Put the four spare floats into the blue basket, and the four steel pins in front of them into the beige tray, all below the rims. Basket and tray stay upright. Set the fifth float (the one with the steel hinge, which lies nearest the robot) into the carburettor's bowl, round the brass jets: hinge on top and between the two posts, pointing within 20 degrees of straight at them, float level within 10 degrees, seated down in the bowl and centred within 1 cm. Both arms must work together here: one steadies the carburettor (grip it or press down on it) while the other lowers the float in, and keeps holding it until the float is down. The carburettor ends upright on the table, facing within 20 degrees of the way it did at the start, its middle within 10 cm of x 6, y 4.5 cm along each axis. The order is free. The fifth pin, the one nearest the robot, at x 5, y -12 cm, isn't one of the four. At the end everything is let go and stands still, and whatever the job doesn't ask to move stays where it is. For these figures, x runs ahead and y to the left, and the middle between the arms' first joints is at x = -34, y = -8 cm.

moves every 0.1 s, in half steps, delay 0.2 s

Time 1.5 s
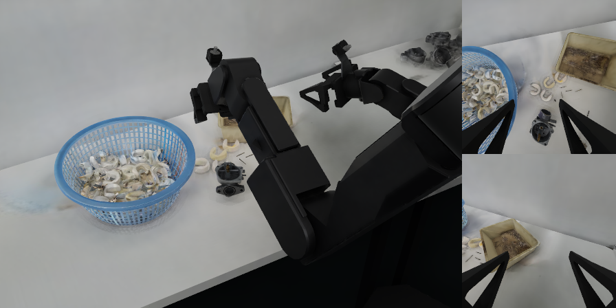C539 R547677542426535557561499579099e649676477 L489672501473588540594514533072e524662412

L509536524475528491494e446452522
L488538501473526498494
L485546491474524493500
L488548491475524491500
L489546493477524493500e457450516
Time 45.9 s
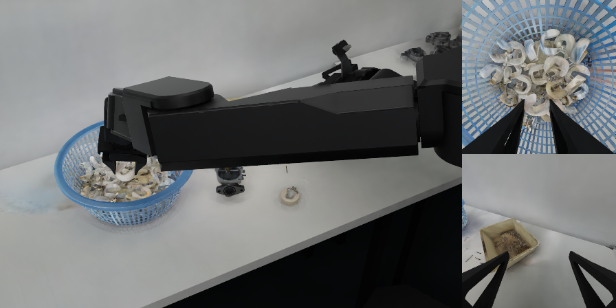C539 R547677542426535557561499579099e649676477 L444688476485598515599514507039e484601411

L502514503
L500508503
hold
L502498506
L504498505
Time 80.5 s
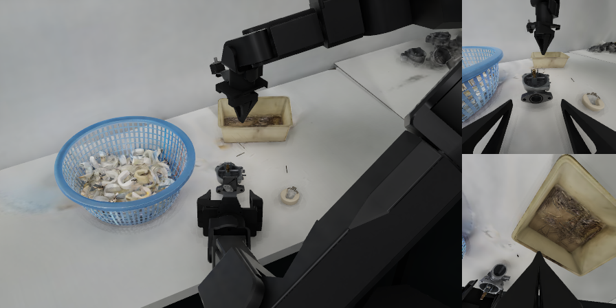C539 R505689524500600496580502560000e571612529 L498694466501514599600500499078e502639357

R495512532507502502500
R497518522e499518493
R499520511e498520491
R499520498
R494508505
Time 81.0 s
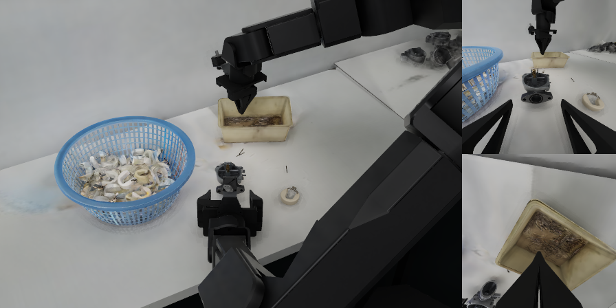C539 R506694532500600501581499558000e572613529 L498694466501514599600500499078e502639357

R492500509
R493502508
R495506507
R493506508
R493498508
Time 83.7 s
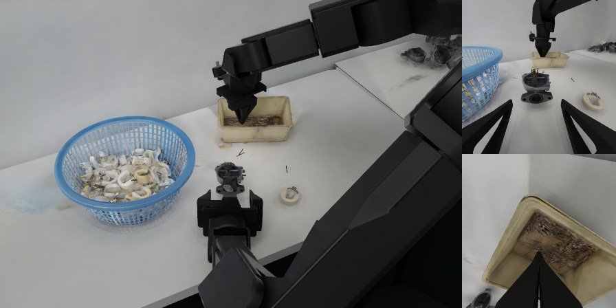C539 R506697531500600499581501559000e574615530 L499696465501522597600499499078e501637357

R549446504505464509500 L507408571486514508493
R544472488502468506500 L521444575490512503500
R547486486501470504500 L528466577493510501491
R555488495502470506500 L526486581487510500491
R564488503502470506500 L525490590486510501495
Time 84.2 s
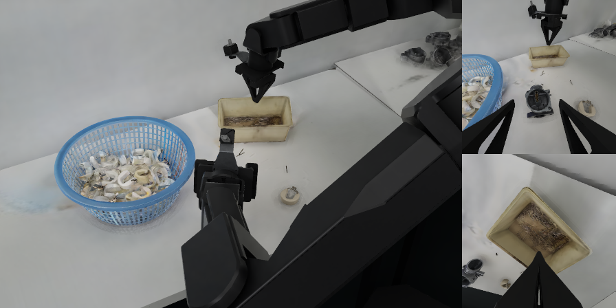C539 R516684534491600499562507578000e591608544 L499681475508543590599503490065e495631362

R566492504504472505500 L516486592487508503490e490520584
R564494501504470505500 L514490586484508502490e493516585
R565496495501470504500e574498526 L511490585486506501495
R567496501502472506500e577498523 L508486591487506503491
R569496497499474506500 L511492588482508504491
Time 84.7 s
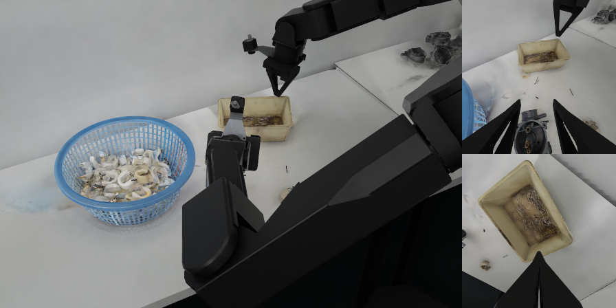C539 R530679537484599499541508591000e607604551 L502680494511558581599503484050e493633381

R573504493500472503500 L517500586481510502494
R578504492500470503500 L512522574480510503489
R583508496500470503500 L506540559475508504490
R572508497501476502500 L502544539477506503495
R546514494500488497500 L501540524484504502491
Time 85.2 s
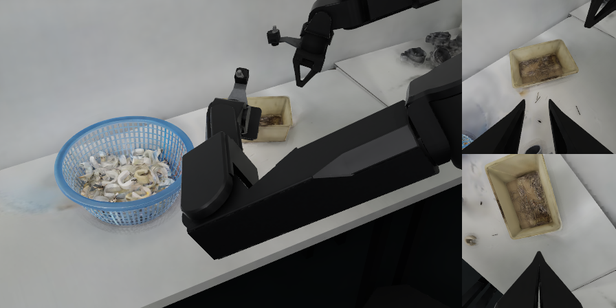C539 R543676538478597495519509598000e621601555 L504685508515571568597502476032e492631399

R522516486498494497500 L498534514488504501491
R510516484 L501532507490504503494
R513516487 L501522512491502502500e511508524
R513516487 L506514513494504502500e510506523
R513516487 L506508518
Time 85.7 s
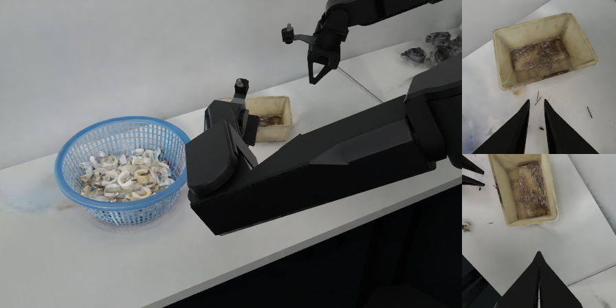C539 R547675539477597495515509599000e628599556 L504695510516580558596501472023e494631408

R511516489 L507512509496502501500
R507510492 L507514509496504501500
R503504498 L511514511496504501500
L509512511
L509504511
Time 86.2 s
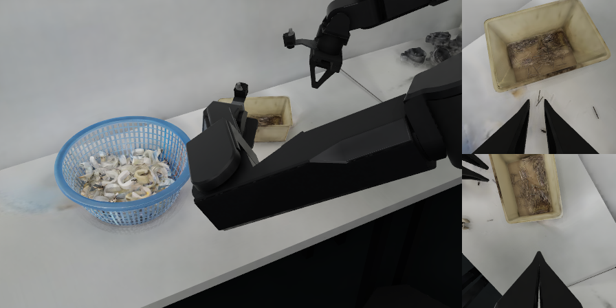C539 R548677538478597494514509599000e628600556 L504698510516581556596500472023e494632411

L507500509
L510498510
L510496510
L509496508
L504498505
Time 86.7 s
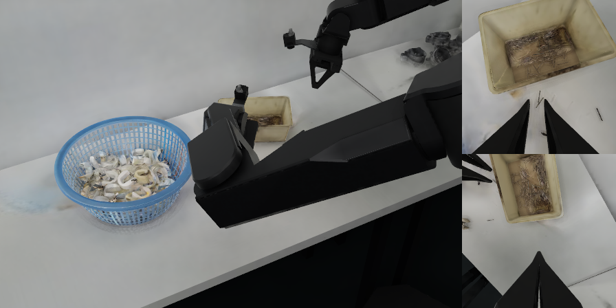C539 R548677537479597494514510599000e628600556 L504699511516582555596500472023e495632412

hold
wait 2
L502508506
L503516510
L506518511
L504516505
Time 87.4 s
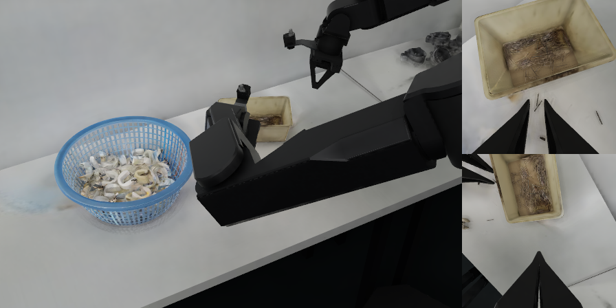C539 R548677537479597494514510599000e628600556 L505700513516582555596500471023e496632414

L500514503
L500516503
L502514506
L504512505
L502512503
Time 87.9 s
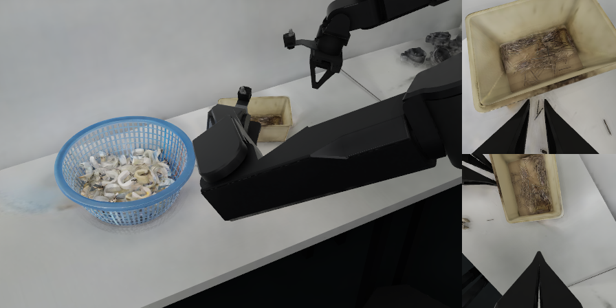C539 R548677537479597494514509599000e628600556 L505702514516582555596501471023e497633417

L502510499
L500508497
L502504496
L503504498
L503504498
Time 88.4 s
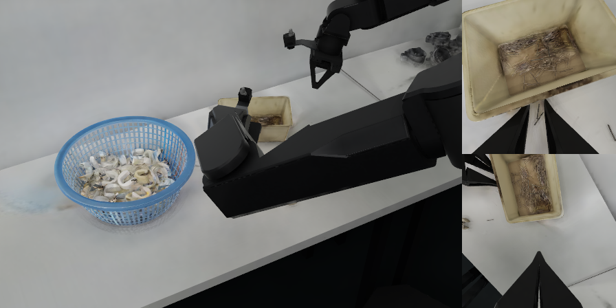C539 R548677537479597494514509599000e628600556 L505704515516582555596501471023e498633418

L503504498
L503504498
L503504498
L503502498
L503502498
L502504499
L500504497
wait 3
L501504494
L500502490
L497504490497500500477
L498504491499502498477
L495502494500500500491
L491502495
L491502495
L489502493
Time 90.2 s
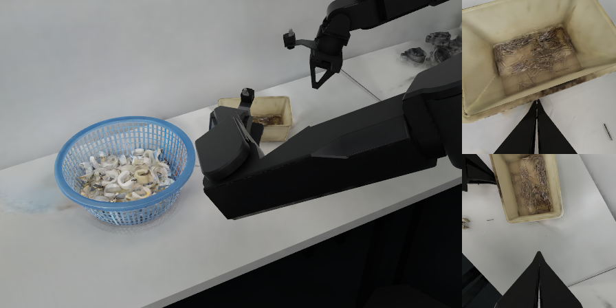C539 R548677537479597494514509599000e628600556 L507704515518581555595500470001e498634417

L491502495
L491502495
L492502496
L492502496
L493502495
L493502495
L495502497
L496502498
L496502498
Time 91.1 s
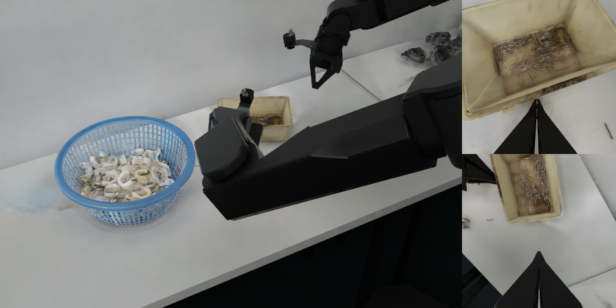C539 R548677537479597494514509599000e628600556 L507704514518581556595500470001e497633416

L492462486496496501500
L487422474494492502500
L497390502498486501500
L521372547500484500500
L547398593504492499500
L555434609506498498500
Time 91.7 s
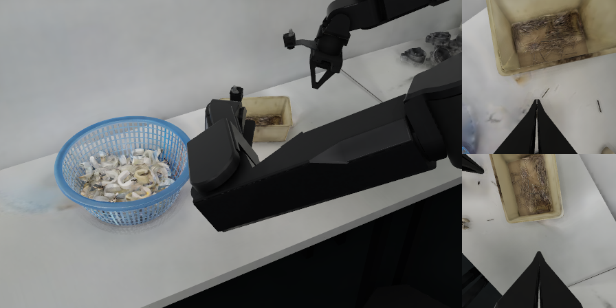C539 R548677537479597494514509599000e628600556 L501691510507589546599500485001e496631414

L549468599500496497500
L530490586497490500500e545502587
L519498582497488500500e548498584
L524498583499488498500
L522492557
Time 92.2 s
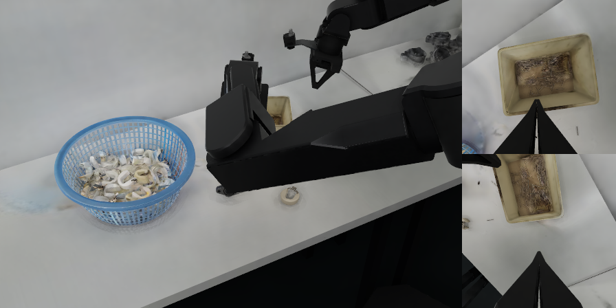C539 R548677537479597494514509599000e628600556 L507689526503590543600501492000e501629428

L512498539
L507512525
L508520519
L523510526
L527506527503504498500
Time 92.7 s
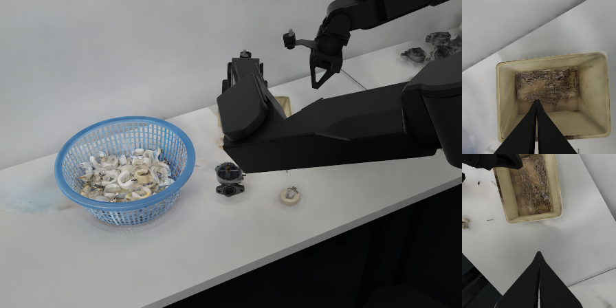C539 R548677537479597494514509599000e628600556 L506694532500591542600501497000e506629437

L524506524
L522504521
L522504521
L524504521506504498500
L527504522503504498500
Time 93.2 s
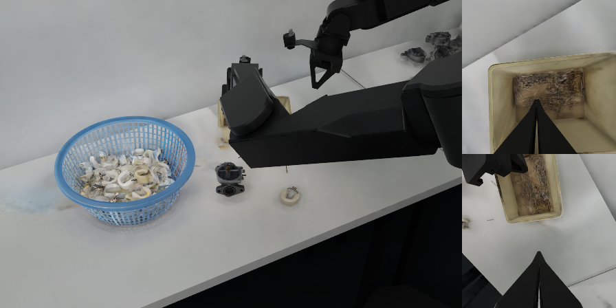C539 R548677537479597494514509599000e628600556 L506697534501591542600501496000e508629440

L526498517
L526490520
L524486521506504498500
L524486521506504498500
L526486520504504499500
